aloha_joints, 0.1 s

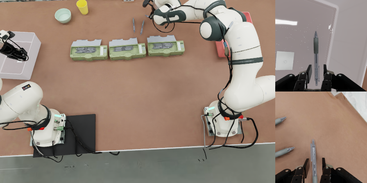R joints 15 61 12 -71 -19 155 -19, 771 -164 35, 38 18 -91, 77 -60 21, 31. L joints 36 22 -6 -131 -24 139 47, 435 724 42, 2 -36 -93, 7 -93 36, 30. Camera -247 -3 1105, 35 -2 -94, -5 -100 0
[0.630, 0.377, -0.103, -2.286, -0.425, 2.433, 0.817, 0.33, 0.267, 1.066, 0.212, -1.245, -0.337, 2.701, -0.339, 0.35]

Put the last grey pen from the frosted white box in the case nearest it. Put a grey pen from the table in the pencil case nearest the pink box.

[0.629, 0.389, -0.104, -2.284, -0.426, 2.440, 0.821, 0.34, 0.268, 1.086, 0.214, -1.226, -0.336, 2.702, -0.351, 0.35]
